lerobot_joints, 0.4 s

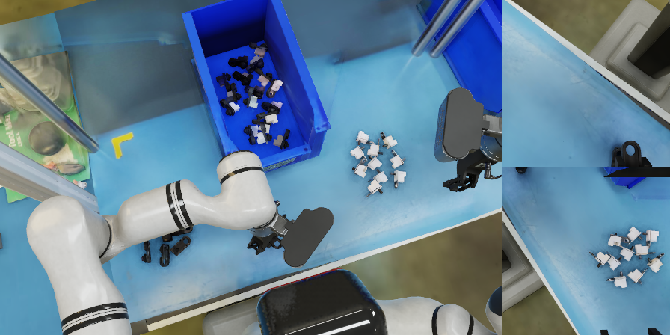R joints 20 40 -86 -113 -76 -104 159, 216 -348 192, 0 0 -100, 86 -51 0, 46. L joints -82 -96 131 93 92 88 -125, 210 -10 82, -14 -10 -99, -58 81 -1, 19. Camera 134 53 908, 26 -8 -96, -30 -95 0
{"right_j1.pos": 20.3, "right_j2.pos": 40.1, "right_j3.pos": -85.5, "right_j4.pos": -112.6, "right_j5.pos": -75.7, "right_j6.pos": -104.2, "right_j7.pos": 158.7, "right_grip.pos": 75, "left_j1.pos": -81.8, "left_j2.pos": -95.8, "left_j3.pos": 131.4, "left_j4.pos": 92.7, "left_j5.pos": 92.3, "left_j6.pos": 88.0, "left_j7.pos": -125.4, "left_grip.pos": 31}

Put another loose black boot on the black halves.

{"right_j1.pos": 20.3, "right_j2.pos": 40.1, "right_j3.pos": -85.5, "right_j4.pos": -112.6, "right_j5.pos": -75.7, "right_j6.pos": -104.2, "right_j7.pos": 158.7, "right_grip.pos": 73, "left_j1.pos": -78.0, "left_j2.pos": -86.5, "left_j3.pos": 127.4, "left_j4.pos": 100.1, "left_j5.pos": 87.4, "left_j6.pos": 91.6, "left_j7.pos": -124.6, "left_grip.pos": 0}
